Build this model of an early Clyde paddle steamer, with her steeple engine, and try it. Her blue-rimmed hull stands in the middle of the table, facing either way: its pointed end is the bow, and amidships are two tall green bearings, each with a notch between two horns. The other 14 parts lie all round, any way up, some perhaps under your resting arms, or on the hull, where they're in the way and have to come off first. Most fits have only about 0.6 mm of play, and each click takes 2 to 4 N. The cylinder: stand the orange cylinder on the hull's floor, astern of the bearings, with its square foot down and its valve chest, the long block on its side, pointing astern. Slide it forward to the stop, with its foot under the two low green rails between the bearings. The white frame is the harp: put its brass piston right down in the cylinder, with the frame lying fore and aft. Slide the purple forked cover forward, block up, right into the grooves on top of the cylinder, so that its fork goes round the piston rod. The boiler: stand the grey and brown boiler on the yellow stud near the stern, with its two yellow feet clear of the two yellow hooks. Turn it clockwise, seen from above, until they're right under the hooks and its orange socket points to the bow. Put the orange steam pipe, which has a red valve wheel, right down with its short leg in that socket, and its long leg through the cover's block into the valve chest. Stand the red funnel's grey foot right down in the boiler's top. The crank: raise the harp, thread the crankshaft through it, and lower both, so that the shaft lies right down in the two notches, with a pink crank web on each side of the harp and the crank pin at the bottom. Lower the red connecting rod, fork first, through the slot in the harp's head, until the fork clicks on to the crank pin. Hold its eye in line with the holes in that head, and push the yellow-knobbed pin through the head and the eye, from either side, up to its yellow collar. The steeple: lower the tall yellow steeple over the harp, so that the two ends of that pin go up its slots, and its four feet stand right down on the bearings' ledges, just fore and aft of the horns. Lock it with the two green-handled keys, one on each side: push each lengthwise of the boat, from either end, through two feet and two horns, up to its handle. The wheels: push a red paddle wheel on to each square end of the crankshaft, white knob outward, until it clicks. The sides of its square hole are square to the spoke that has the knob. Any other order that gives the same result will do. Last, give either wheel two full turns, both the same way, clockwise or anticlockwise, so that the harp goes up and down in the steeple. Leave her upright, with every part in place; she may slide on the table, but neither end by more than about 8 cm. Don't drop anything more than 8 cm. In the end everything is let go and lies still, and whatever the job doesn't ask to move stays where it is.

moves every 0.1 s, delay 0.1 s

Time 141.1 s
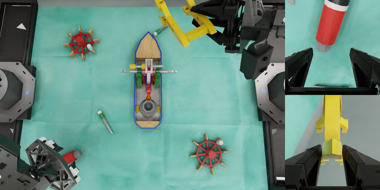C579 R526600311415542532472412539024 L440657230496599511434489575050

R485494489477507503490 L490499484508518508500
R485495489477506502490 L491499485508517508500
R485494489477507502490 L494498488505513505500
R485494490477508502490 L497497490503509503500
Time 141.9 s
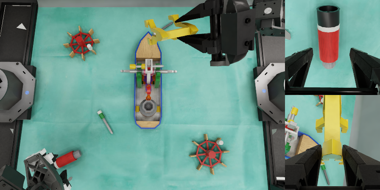C579 R517600304420557520486451586024 L435658225488596526457471586050

R485493489478508500490 L502497495
R485494489478508500490 L502496495
R485496489479507499490 L501497496
R485499489479507498490 L501498498
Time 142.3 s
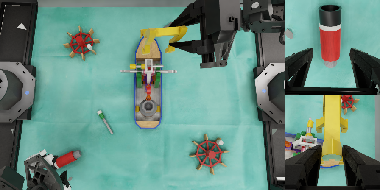C579 R513601300424564511494476597024 L435658224488596526458472586050

R486506490481506496490
R487513491483506495490
R490517494488504496490
R493517497493503499490
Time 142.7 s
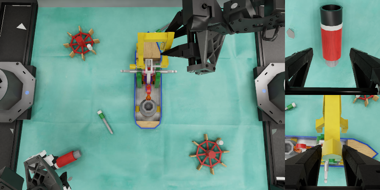C579 R509607296429571502500496600024 L435657223488596526458472586050

R495517499497502500490
R498520501
R499520501
R500518500
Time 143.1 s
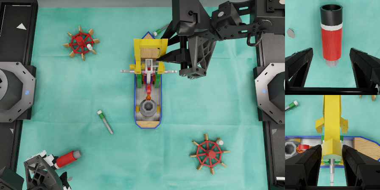C579 R508614296430571502502499600024 L435657223489596526458472586050

R500513501
R500510501
R500508501
R500509501
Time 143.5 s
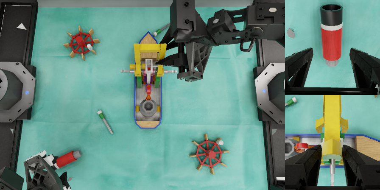C579 R508618296429571501502500600024 L435657223489596526458472586050

R500509501
R501506501
R501505501
R501505501
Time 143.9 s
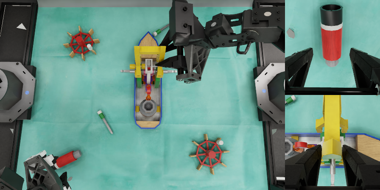C579 R508621296429571501502500600024 L435657223489596526458472586050

R500503501
hold
hold
hold
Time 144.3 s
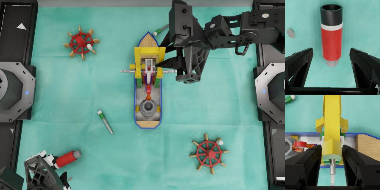C579 R507622296429571501502500600024 L435657223489596526458472586050

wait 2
L499504500
R500499501 L498508502
R500501502 L497517505
R499501501 L494526509
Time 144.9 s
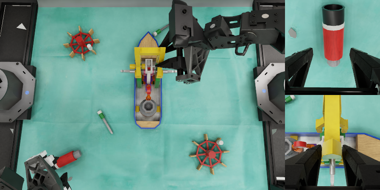C579 R507622296429571501501499600024 L435659223489596524458474587050

R499505501 L493529510
R499507502500501499490 L494528510
R500510501499501497490 L495520509
R500510501499501497490 L496514507
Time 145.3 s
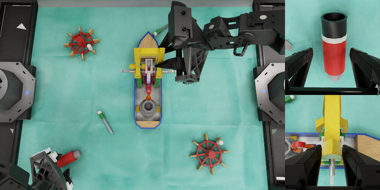C579 R507624296430571502501499600024 L434667224490597524459474587050

R500511501 L497509507
R500511501 L497507506
R500511500 L497505505
R500511500 L497505505
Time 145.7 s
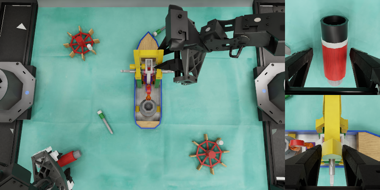C579 R507627296431572502502499600024 L434668225490597524459474587050

R500509500 L497505506
R501508500500500501490 L498503504
R501509500 L500502503
R501508499500500502490
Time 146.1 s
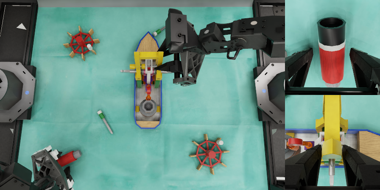C579 R507630296430571502502499600024 L433669226489596525459472587050

R501507499
R501506499
R500503500
R500503500
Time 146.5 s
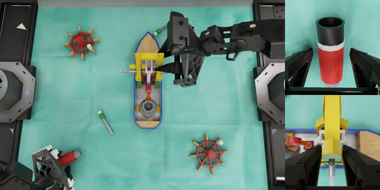C579 R507631296429570502502499600024 L434669226489596526458472587050

hold
hold
hold
R500500500500500500514 L500499500500500500468
R500499500500500501512 L500499499500500500468
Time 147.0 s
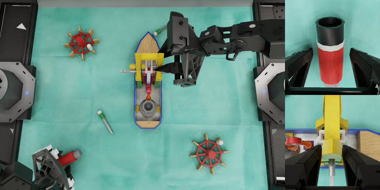C579 R507631296429570502502499600025 L434669226489596526458472586044

R500500500500500500507 L500500499500500500481
L500500499500500500488
R503497500 L500500499500500500488
R506494499 L500499499500500500488
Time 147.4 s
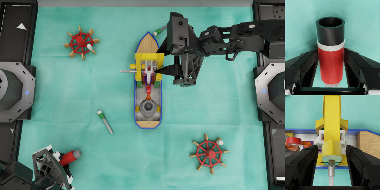C579 R507632296429570502501499600034 L434669226489596526458472586032

R513485499 L500495499
R518475500 L500490499
R518465500500500502510 L501484499498499499490
R515460501500500501510 L504479497497498498490
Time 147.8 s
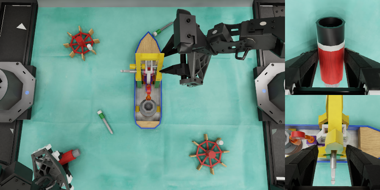C579 R511627295429571501501499600036 L433668227487595527459470586032

R509467501500500501506 L504481497496498498490
R503463503 L505486498495496498490
R500457505501500501500 L507489498494493497490
R499459505 L506491499494494497490
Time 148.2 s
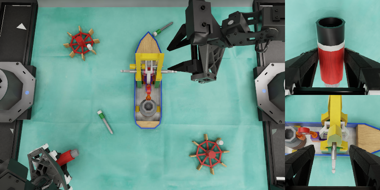C579 R515617295430572500500500600043 L434664227488596524455474585032

R498464512502497498500 L505493501494493497490
R498469518503494494500 L505493501493491497490
R496478528504492489500 L508493503491488496490
R495489532504490486500 L509493504490486495490
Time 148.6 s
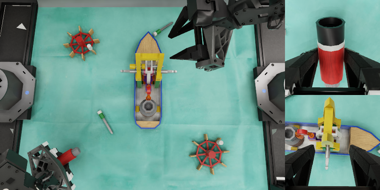C579 R514606300436577499493496600044 L436662228489598514445482582032

R495494535505488484500 L511492504488484494490
R496495535505487484500 L512491504487482493490
R496495536505487484500 L513491504486481493490
R496494536505488484500 L513491505486481493490
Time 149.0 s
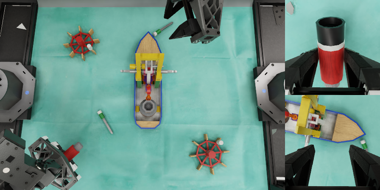C579 R513607312455589494475494597044 L440660230495600499428497570032

R497494536505488484500 L514491505487480493490
R498493536506487484500 L514491505487480492490
R498494536506487484500 L514491505487480492490
R498494536506488484500 L515491506487480492490
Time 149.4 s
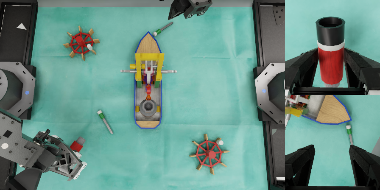C579 R512607325476597494458495591044 L445657232505599484415513550032

R499494535506488484500 L515491506487480492490
R499493534506489485500 L516490507487479492490
R500500527505491488500 L516490507488479492490
R501506520504494492500 L517490507488479492490
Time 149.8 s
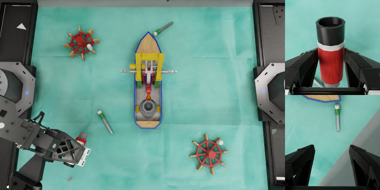C579 R510609336496600498445500583044 L450655235519594473407526525032

R501516512502497496500 L517491507488480492490
R501524506 L517491508488479491490
R501530503 L518490509488479491490
R503533502 L518489508488479491490
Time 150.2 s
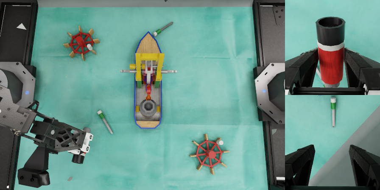C579 R510619339500600498443502582044 L455652238535588467407537498032

R503530501 L519489509488479491490
R503527502 L519489510489479491490
R504526501 L520489511489479491490
R503526502 L520489511489479491490
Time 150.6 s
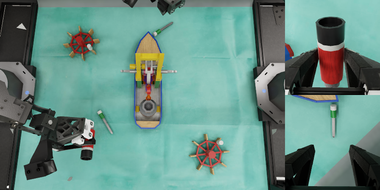C579 R510633339501600498442502582044 L460650241550580466413543474032

R503527502 L521488511489479490490
R503528502 L521488512489479490490
R502532502 L521487513489479490490
R502535501 L520488513490480490490
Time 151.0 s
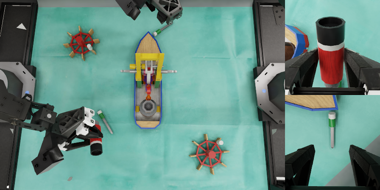C579 R510645339500600499442501582044 L467646245565570471428546448032

R502533502 L520489513490480490490
R502529502 L520490513490480490490
R502520501 L520490512491480490490
R502512501 L520490511492480490490
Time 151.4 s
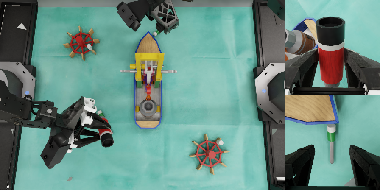C579 R510659339500600499442501582044 L474642251580557483452545424032

R502503501 L520489510492480489490
R502499501 L522486510491480488490
R503497501 L523484510492480487490
R503495501 L524484510492481487490
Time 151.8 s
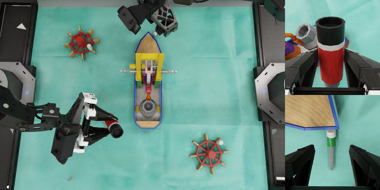C579 R510661338500600499442501582044 L480639256589546499478540411032

R501495502 L523485509493481487490
R500494501 L522485509493481486490
R500495501 L522484508494481486490
R500495501 L521484508495481486490
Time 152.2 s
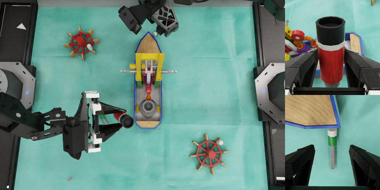C579 R511661339500600499442501582044 L487636260592534518506533406032

R499495500 L520484508495481485490
R499496501 L520484508495481485490
R499497500 L519484507495481484490
L518485507496481484490
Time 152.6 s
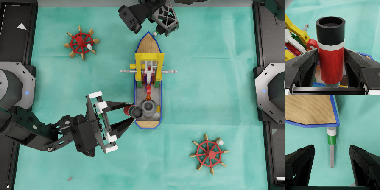C579 R510660339500600499442501582044 L494633265590522539534524409032

L517485507496482484490
L517485506496482484490
L516486506496482484490
L515485506496483484490
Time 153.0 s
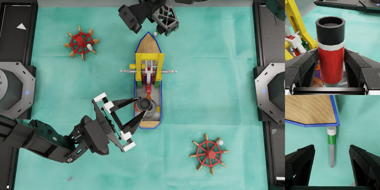C579 R510660339500600499442501582044 L499630268581510558557512419032

L512491505497486486490
L510495504497488488490
L506499503499493492490
L504500502500496495490
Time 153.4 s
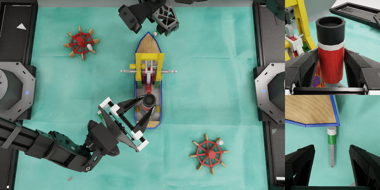C579 R510660339500600499442501582044 L502630269573503568568502427032

L502501501500498497490
L502501500500499497490
L502499499
L503498499
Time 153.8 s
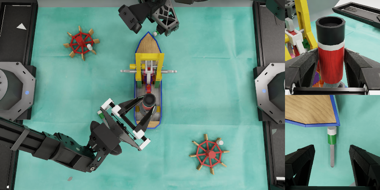C579 R510660339500600499442501582044 L502633270572503570570501428032

L503498499
L502496499
L502494499
L502492500
